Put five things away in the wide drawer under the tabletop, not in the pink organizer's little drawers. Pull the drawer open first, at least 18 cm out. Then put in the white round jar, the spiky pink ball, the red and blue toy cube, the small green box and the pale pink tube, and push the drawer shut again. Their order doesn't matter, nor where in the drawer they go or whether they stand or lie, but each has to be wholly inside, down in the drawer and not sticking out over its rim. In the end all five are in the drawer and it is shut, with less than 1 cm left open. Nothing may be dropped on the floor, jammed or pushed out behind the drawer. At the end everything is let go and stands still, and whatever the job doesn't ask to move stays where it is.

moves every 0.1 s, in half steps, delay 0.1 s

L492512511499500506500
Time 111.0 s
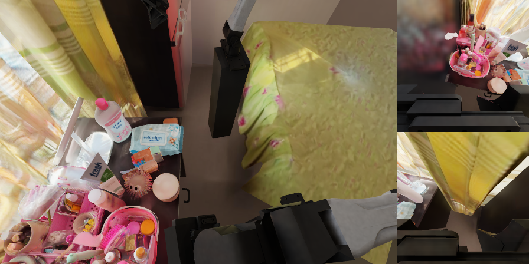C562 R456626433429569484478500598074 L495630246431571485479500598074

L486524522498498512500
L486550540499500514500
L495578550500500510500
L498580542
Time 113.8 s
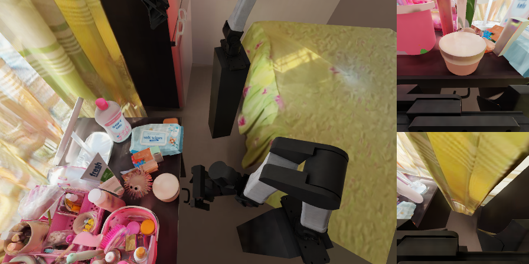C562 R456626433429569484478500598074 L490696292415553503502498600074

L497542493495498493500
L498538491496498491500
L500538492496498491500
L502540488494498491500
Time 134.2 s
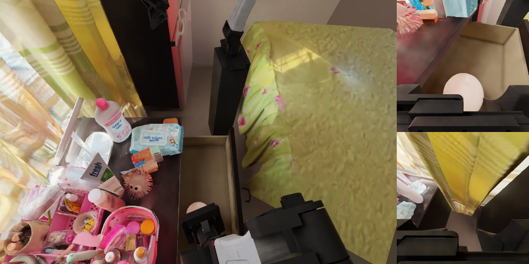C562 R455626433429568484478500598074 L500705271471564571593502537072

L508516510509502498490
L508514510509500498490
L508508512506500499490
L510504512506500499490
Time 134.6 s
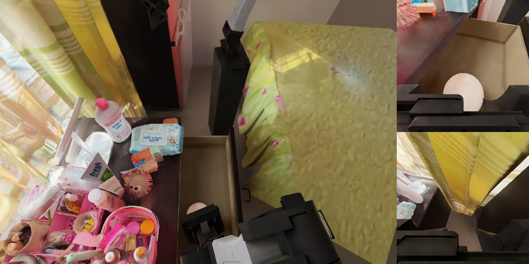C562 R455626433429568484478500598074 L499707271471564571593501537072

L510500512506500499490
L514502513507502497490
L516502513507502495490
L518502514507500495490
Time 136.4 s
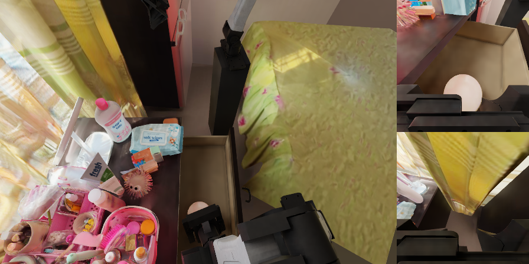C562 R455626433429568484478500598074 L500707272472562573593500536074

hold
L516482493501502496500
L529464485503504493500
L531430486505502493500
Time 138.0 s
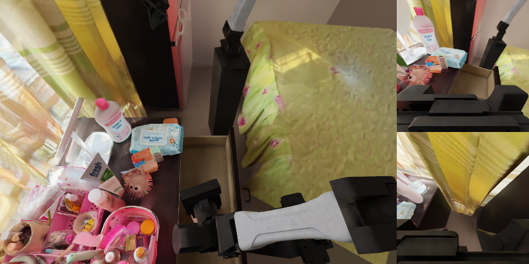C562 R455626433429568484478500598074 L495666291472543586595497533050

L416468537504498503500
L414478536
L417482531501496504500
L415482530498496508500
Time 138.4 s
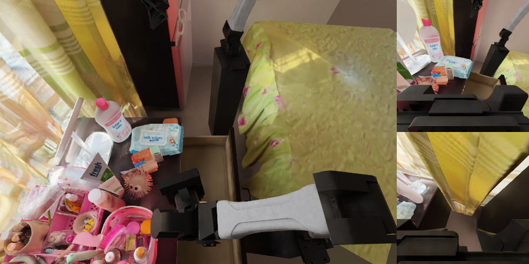C562 R455626433429568484478500598074 L483662298473539588595495531050

L417486527498494510500
L420488523496494509500
L429492519494492509500
L442494517494494509500
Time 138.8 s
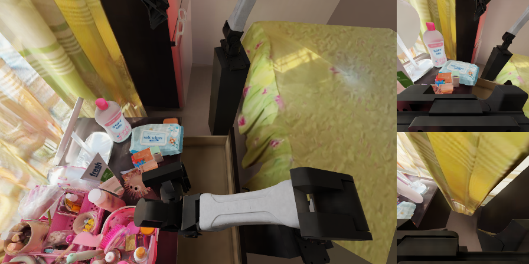C562 R455626433429568484478500598074 L474661303473537589595495531050

L452498517492494509500
L458500518492494509500
L462500517492494509500
L460500515492494509500
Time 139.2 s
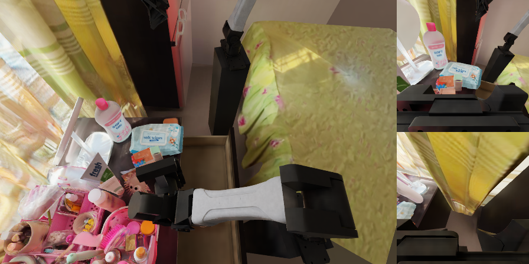C562 R455626433429568484478500598074 L472662306474537589595494530050

L459498512492494509500
L459498511492494509500
L462498509492494509500
L466496506492494509500
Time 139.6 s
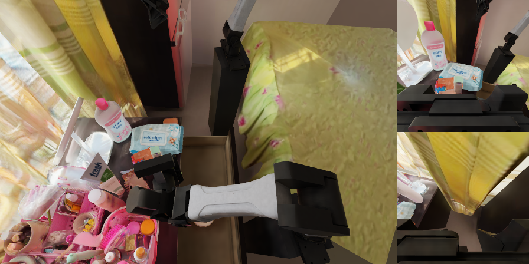C562 R455626433429568484478500598074 L470663308475537589595494529050

L469496502492494509500
L469494500492492509500
L470494498492492509500
L470494498492494511500
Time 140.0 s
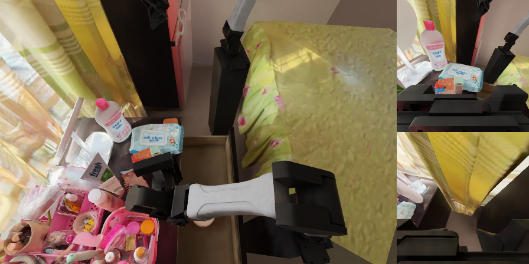C562 R455626433429568484478500598074 L470663309475537589595494530050

L472494499492494511500
L476496499494494509500
L484500499495496505500
L492502498
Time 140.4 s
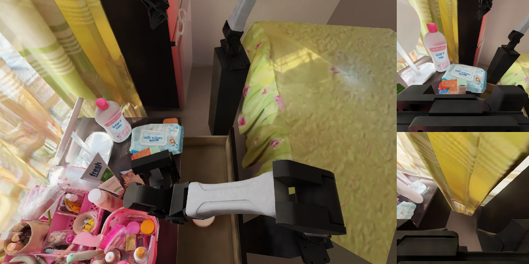C562 R455626433429568484478500598074 L467662309472538588595498531050

L496502499
hold
hold
hold
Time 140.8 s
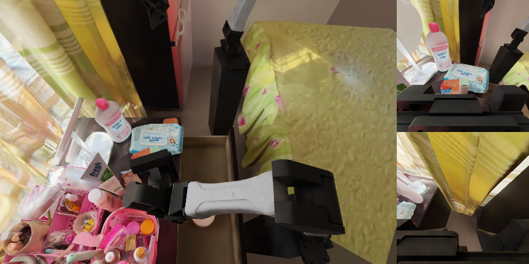C562 R455626433429568484478500598074 L466662309470539587595500533050

hold
L495502513502500500500
L489506524
L485510536
L485510538504498503500
L485504528
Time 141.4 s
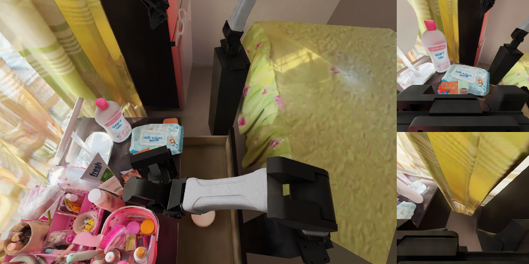C562 R455626433429568484478500598074 L465665314472539588595498531050

L486502522
L487502516
L489506516502498500500
L491504515
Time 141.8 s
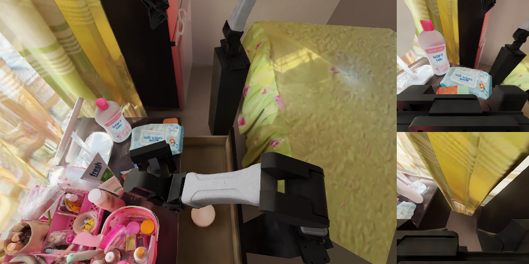C562 R455626433429568484478500598074 L464665317471538588595499532050

L493504513
L493500513
L493500515500500502500
L493502513
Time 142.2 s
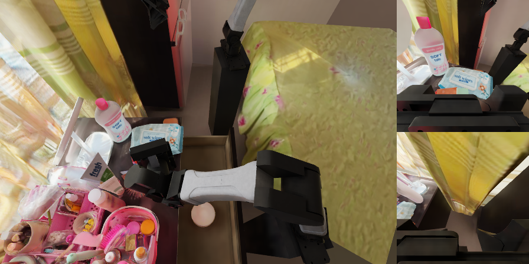C562 R455626433429568484478500598074 L464667320471538588595498532050

L495500507
hold
L496500497
L496498497
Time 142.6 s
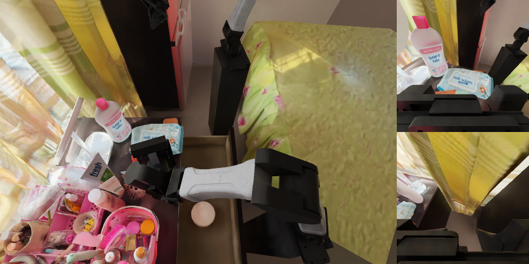C562 R455626433429568484478500598074 L464667321472539588595499531050

L496498497
L496498497
hold
L498500498502500500493
L498500498502500500493
L500500500500500500487
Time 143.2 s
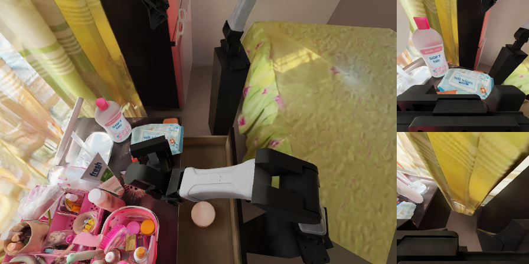C562 R455626433429568484478500598074 L463666321471538588595499531040

L502502500500500498487
L502502500500500498487
L502502498500500498487
L502502500500500498487
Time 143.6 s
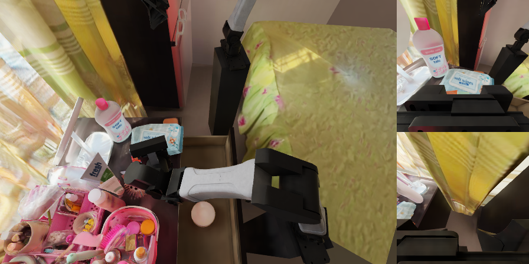C562 R455626433429568484478500598074 L463666321471538588595499532023

L504502501500502498487
L502502500500502498488
L502502500500500498493
L504502501500502498493
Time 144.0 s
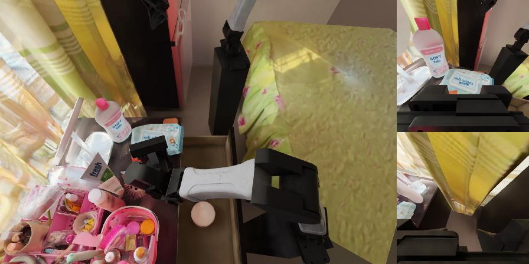C562 R455626433429568484478500598074 L463666321471538588595499532021

L513488496499502496493
L520472490499500494490
L532456484500498490490
L543440478500494488490
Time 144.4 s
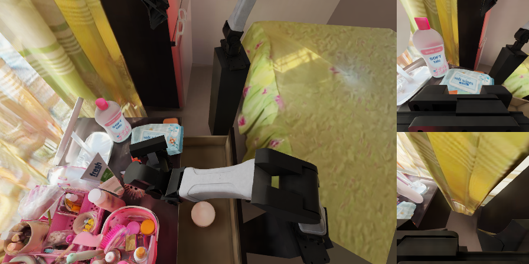C562 R455626433429568484478500598074 L463666321471538588595498532021

L562436473501484482490
L577438468504476480490
L591462471503470472490
L594486475502468468490
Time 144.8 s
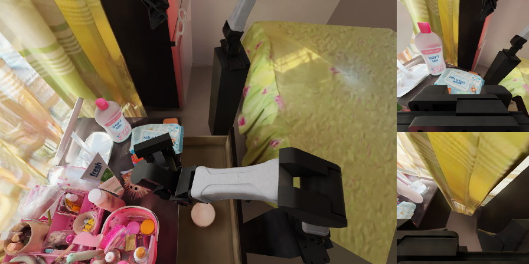C562 R455626433429568484478500598074 L472660319470540587592490537021

L577496482501470474490
L574500486503466474490
L575496492503464474490
L553486498503472484490
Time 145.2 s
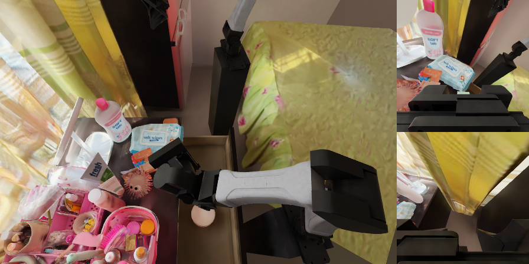C562 R455626433429568484478500598074 L488664315466548581580471552021

L539482499505468483490
L529486497504464480490
L529492495505458474490
L525492499505456473490
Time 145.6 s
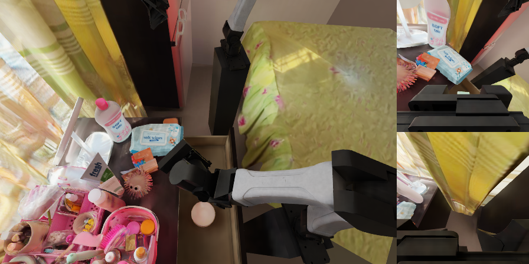C562 R455626433429568484478500598074 L493665315462552576569461561021

L516490499506454471490
L513490496506452471490
L515492495504452468490
L522496494504452466490
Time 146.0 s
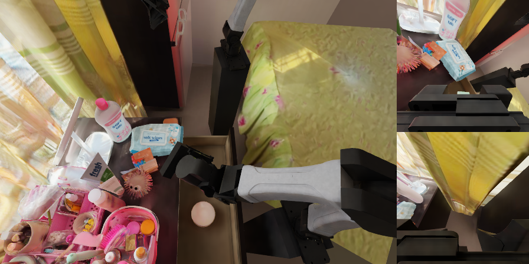C562 R455626433429568484478500598074 L494665316455558568546450573021

L528500493503452464490
L530502492503452462490
L532504490504452460490
L532504490504452460490
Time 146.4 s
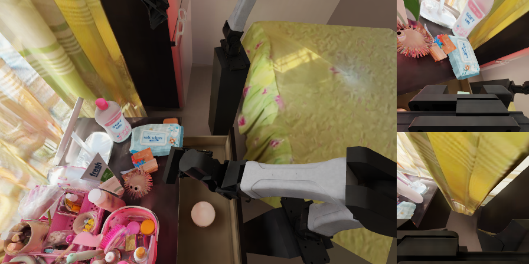C562 R455626433429568484478500598074 L496666317452565559520443579021

L531502490504452460490
L530498492503454462490
L526494493503454462490
L523488494503454464490
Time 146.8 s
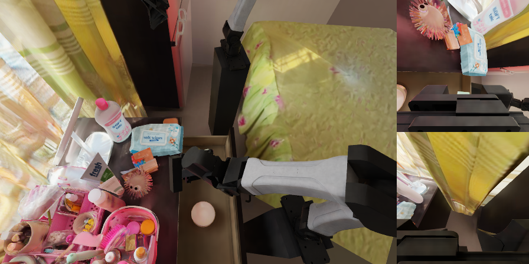C562 R455626433429568484478500598074 L499670316454573551495441580021

L519484497504454466490
L517486497504454466490
L519490496505452464490
L519492496503452464490
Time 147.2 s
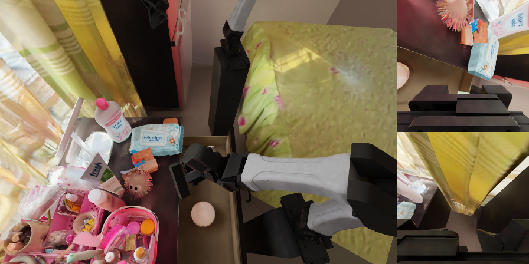C562 R455626433429568484478500598074 L502670317458580542464443574021

L521494498503454464490
L521498498503456462490
L523510498501458462490
L525522499502458460490
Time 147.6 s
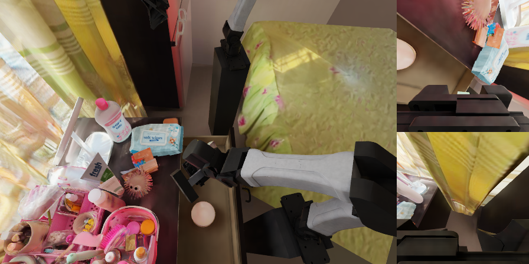C562 R455626433429568484478500598074 L503669318463585538444447564021

L529542499500462455490
L530554502499464453490
L530566504499466453490
L532570504499468453490
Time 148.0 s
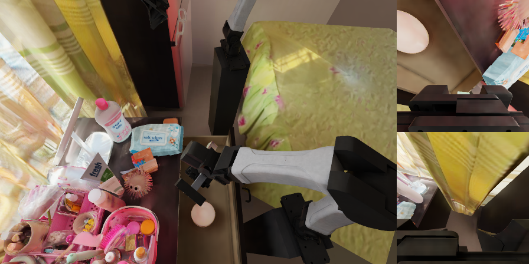C562 R455626433429568484478500598074 L506678318477592531421464550021

L533570506501470453490
L533568510503472454490
L530566514504476458490
L526562515505478462490
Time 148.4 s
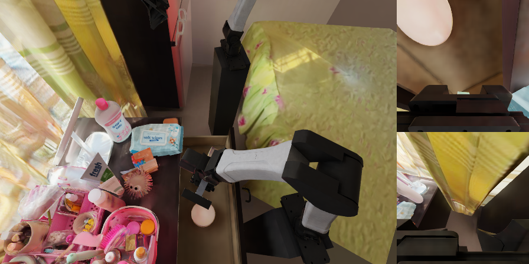C562 R455626433429568484478500598074 L509690318492596526410482540021

L519538516507484473490
L511530516507488483490
L501522516508492491490
L497524518509494496490
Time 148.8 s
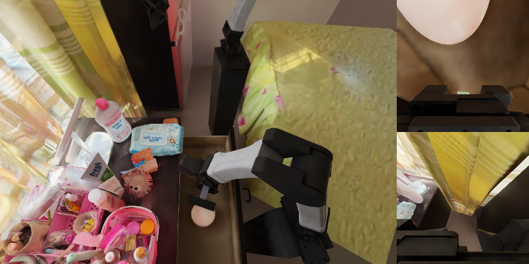C562 R455626433429568484478500598074 L513700318505597524405497532021

L493518517509496498490
L493512515508498500490
L493508515508500502490
L493506513508500502490
